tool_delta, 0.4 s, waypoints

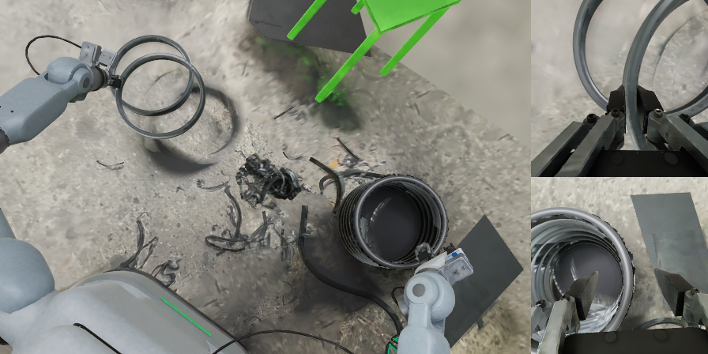R 426 1309 -16, 35 91 25, 57 1 -82, 65. L -430 1469 505, 16 94 30, 94 -5 -34, 12. Camera 1563, 0 99 14, 100 0 0

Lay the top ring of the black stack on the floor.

R499500501500500500501 L541429511504501491488
